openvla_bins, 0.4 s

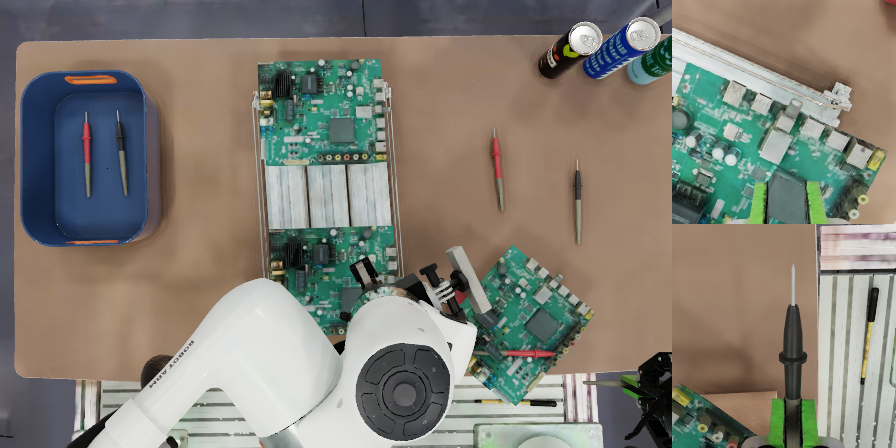R 423 229 674, 2 4 100, -1 100 -4, 10. L 62 102 680, 4 -5 100, 47 88 3, 19. Camera 846, 1 -4 -100

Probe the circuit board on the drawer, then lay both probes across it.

113 128 129 128 128 128 0 84 109 130 133 129 103 58
